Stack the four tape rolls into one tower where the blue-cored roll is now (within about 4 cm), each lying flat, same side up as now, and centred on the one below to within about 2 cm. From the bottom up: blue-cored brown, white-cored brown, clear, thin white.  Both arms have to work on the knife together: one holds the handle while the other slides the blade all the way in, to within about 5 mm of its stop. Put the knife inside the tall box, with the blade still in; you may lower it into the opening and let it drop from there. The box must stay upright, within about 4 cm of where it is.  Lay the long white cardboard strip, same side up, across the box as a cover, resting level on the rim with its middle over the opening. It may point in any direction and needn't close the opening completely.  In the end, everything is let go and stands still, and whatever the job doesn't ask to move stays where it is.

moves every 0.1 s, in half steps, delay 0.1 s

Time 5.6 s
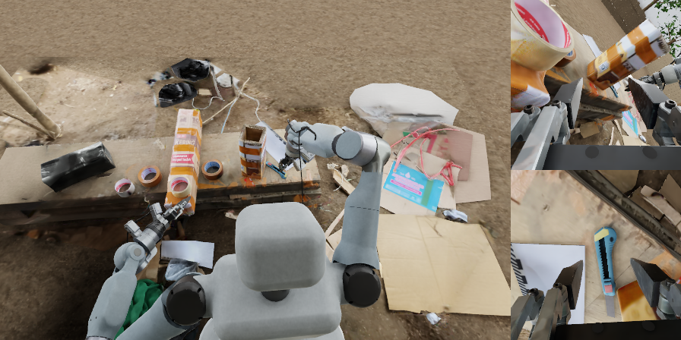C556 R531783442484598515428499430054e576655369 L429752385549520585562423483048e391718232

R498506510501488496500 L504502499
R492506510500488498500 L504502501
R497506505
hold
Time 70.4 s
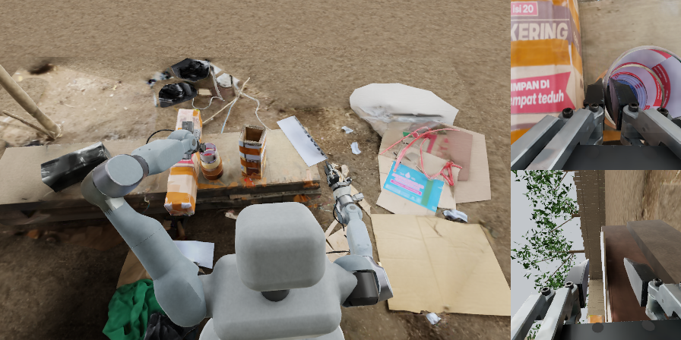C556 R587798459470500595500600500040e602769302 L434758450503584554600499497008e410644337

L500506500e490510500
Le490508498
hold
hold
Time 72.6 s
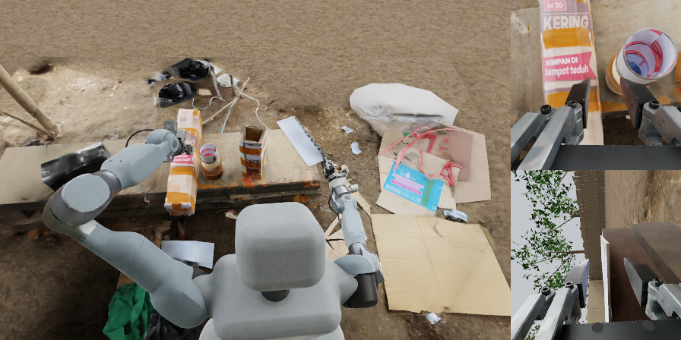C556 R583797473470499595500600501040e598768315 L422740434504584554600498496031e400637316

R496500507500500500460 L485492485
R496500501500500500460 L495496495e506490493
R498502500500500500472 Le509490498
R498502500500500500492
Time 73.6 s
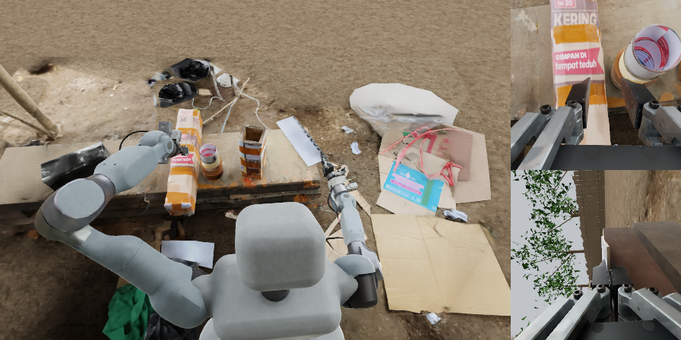C556 R582796473470500595500600500003e598768316 L421739432503584554600498496031e400634313

R504462501 Le522480503
R504466499 Le526476503
R504472499 L494500499
R504480499
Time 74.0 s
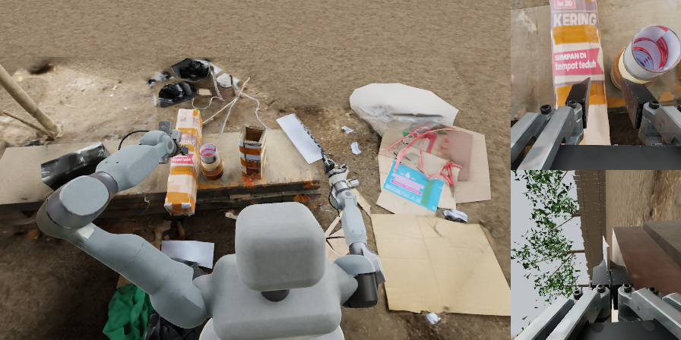C556 R582790473470500595500600500003e599768314 L421739432503584554600498496031e402632314

R504482501
R506484501 Le523480505
R506482501 Le527478506
R504482499 L496498501
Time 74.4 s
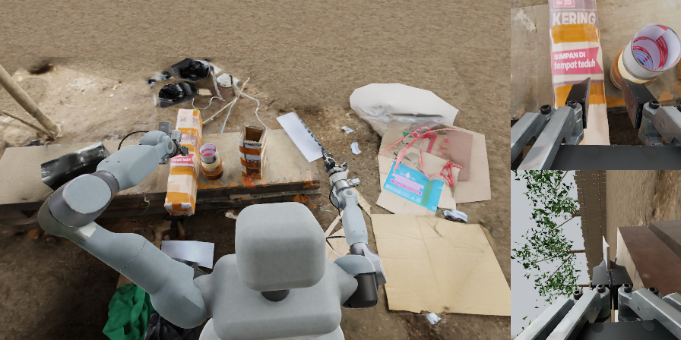C556 R582787474470500595500600500003e600768313 L421739432503584554600498496031e404631314

R504488499
R504494501
R506498501
R506498501
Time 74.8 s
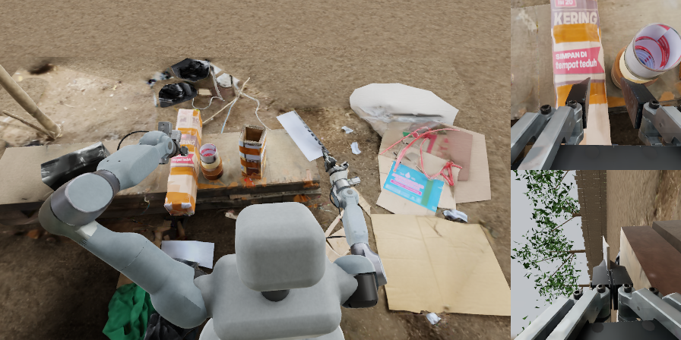C556 R582785473470499595500600501003e600768313 L420739432503584554600498496031e405631314

R504498501
R504498501
R504498501
hold
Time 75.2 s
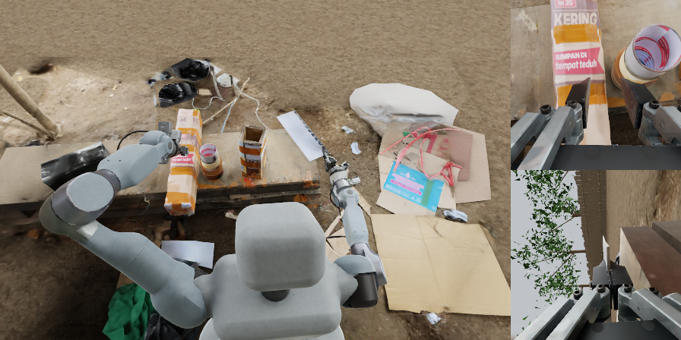C556 R582785473470499595500600500003e600768313 L420739432503584554600498496031e405630314

hold
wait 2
R498478500
R498456498
R488422487
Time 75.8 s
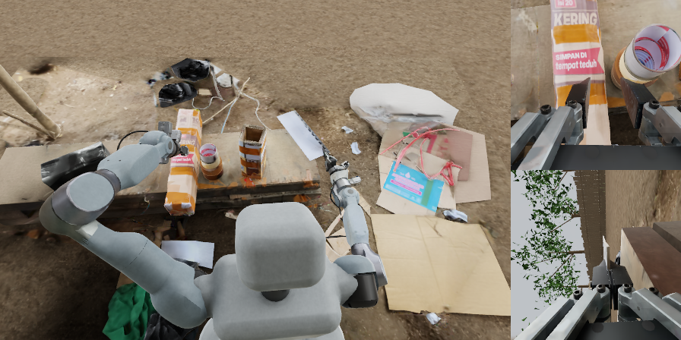C556 R582781474470500595500600500003e601768311 L421739432503584554600498496031e405630314

R476406477
R458398465
R448400454
R439406448
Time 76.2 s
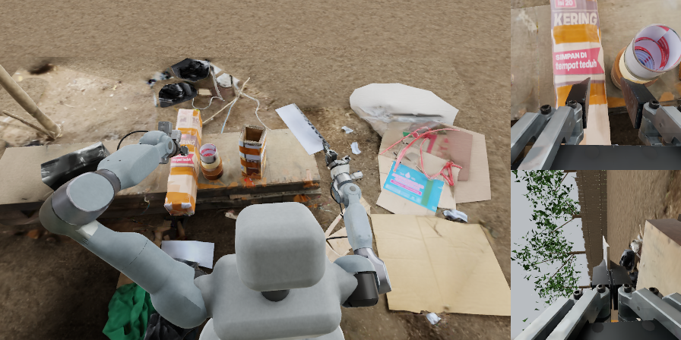C556 R576763467471501596500600499003e602768306 L421739432503584554600498496031e405630314

R438410446
R434412445503496503499
R432416445505496505499
R430416444512492513499
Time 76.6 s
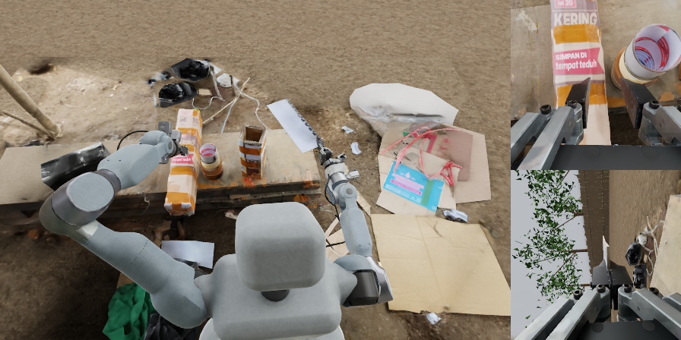C556 R564746457470499595498600501003e601770299 L421739432503584554600498496031e405630314

R428418446517488518499
R431422451515486517499
R428422452511482515499
R426426456505478507499
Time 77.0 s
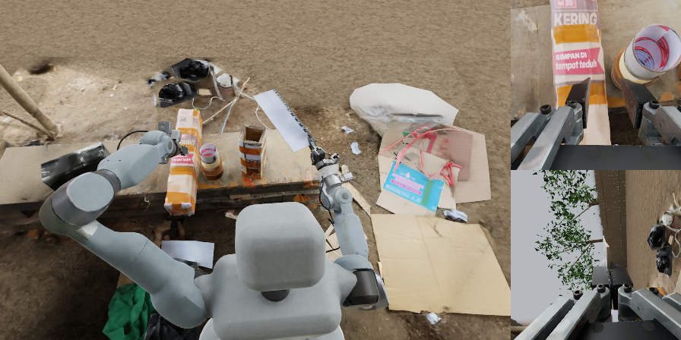C556 R551729447462485591485598510003e599771297 L421739432503584554600498496031e405630314

R425434459500476498499
R434446464500480492499
R443462470498482489499
R443480470496482489499
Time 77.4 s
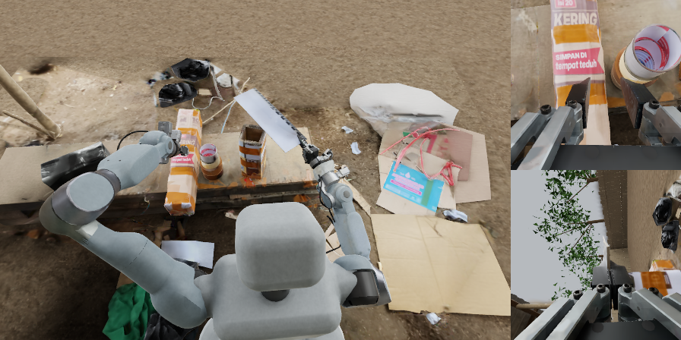C556 R538720440448489585488599505003e601770299 L421739432503584554600498496031e405630314

R447488468497484487499
R464496478498490491499
R475506484499492494499
R475520484498492491499
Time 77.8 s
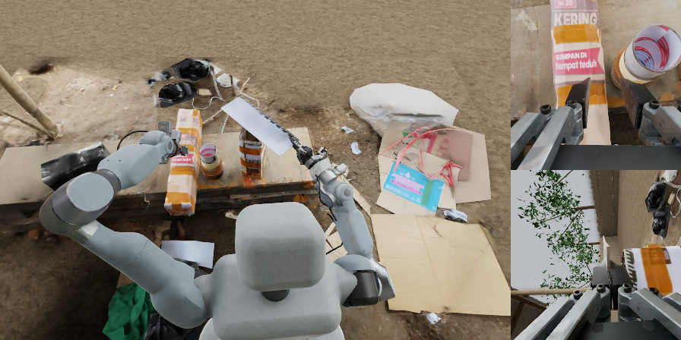C556 R531719435441494580494600503003e605768302 L421739432503584554600498496031e405630314

R475522484496492491499
R480516488497492495499
R488514491
R495518497
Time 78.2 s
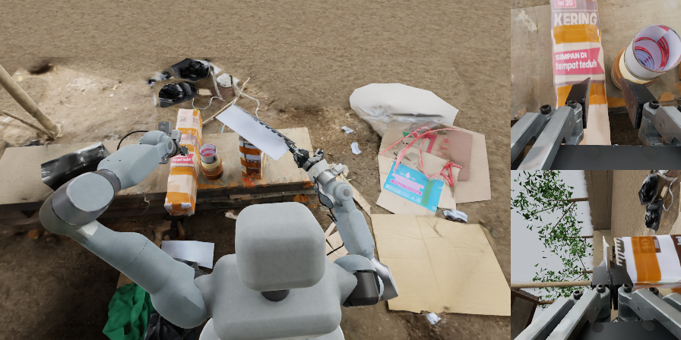C556 R527722433437498578498600501003e606767302 L421739432503584554600498496031e405630314

R496522499498498498499
R496520499
R496520499
R497520497
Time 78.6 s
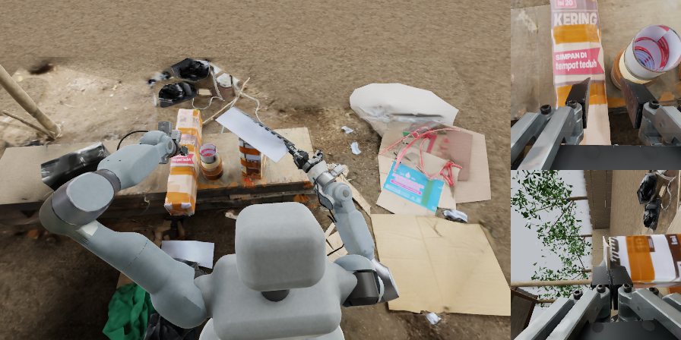C556 R527725433437498578499600501003e606767301 L421739432503584554600498496031e405630314

R497514497
R496508499
R496504499
R496504499
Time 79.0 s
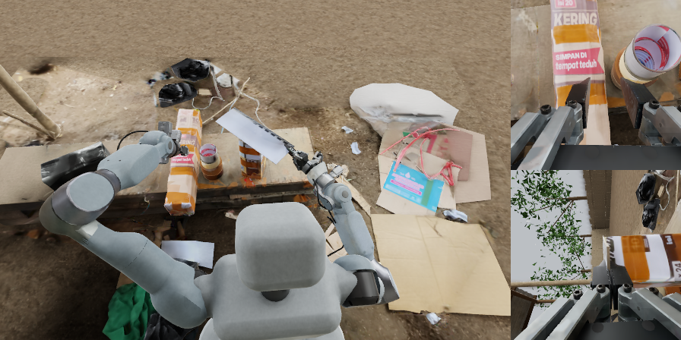C556 R527726433437499577499600501003e606767300 L421739432503584554600498496031e405630314

R496502499
R496502499
hold
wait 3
R500502500500500498527
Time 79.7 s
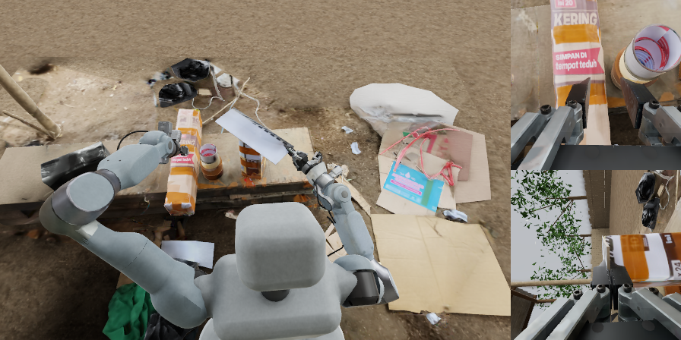C556 R527727433437499577499600501003e606767300 L421739432503584554600498496031e405630314

R500502500500500498527
R500502500500500500521
R500502500500500500506
R511502488
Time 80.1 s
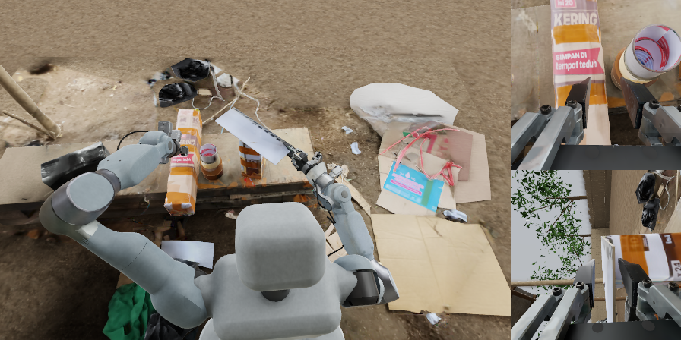C556 R527727433437499577499600501028e607767299 L421739432503584554600498496031e405630314

R519502477
R527500467
R530498463
R521500476
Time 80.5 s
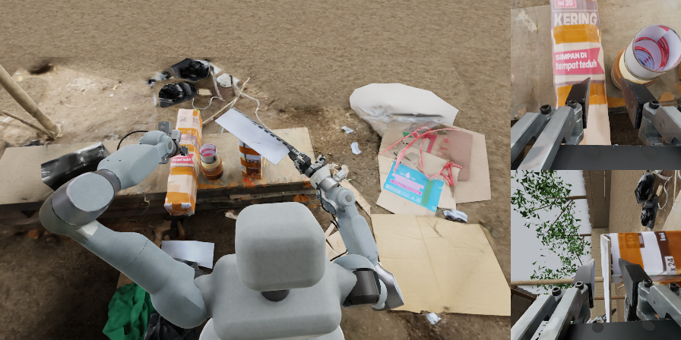C556 R531727427436499577499600501028e609766294 L421739432503584554600498496031e405630314

R519500479
R517498477
R517498479
R514498483
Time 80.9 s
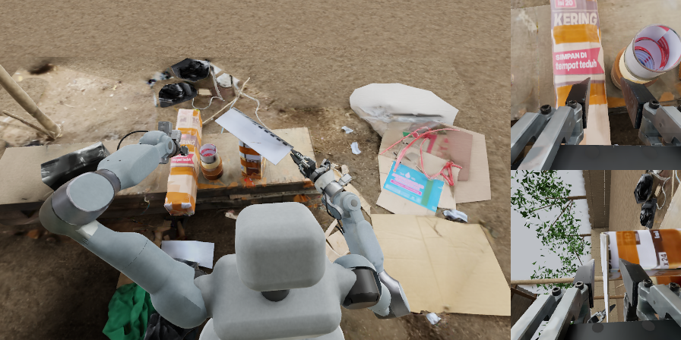C556 R534727423437499577499600501028e612764288 L421739432503584554600498496031e405630314

R513500486
R511500486
R511500488
R511498488
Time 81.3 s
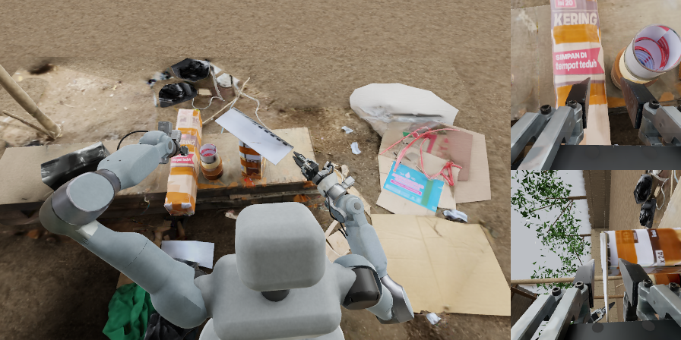C556 R536727420436499577499600501028e613763284 L421739432503584554600498496031e405630314

R511498488
R506498493
hold
hold
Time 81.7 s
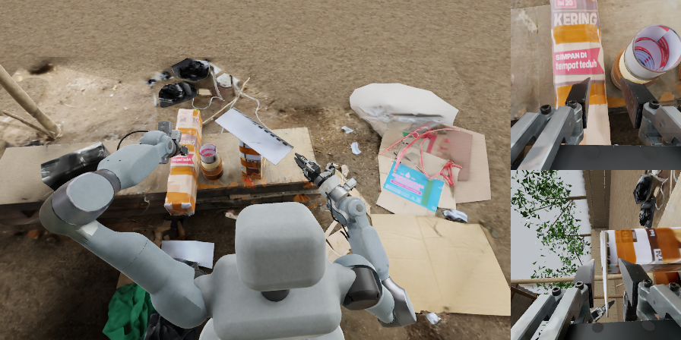C556 R537727419437499577499600501028e613763282 L421739432503584554600498496031e405630314

hold
hold
hold
hold
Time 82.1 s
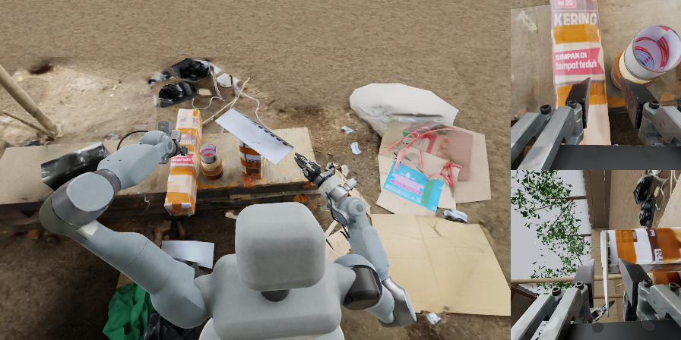C556 R537727419437499577499600501028e613763282 L421739432503584554600498496031e405630314

hold
hold
hold
hold
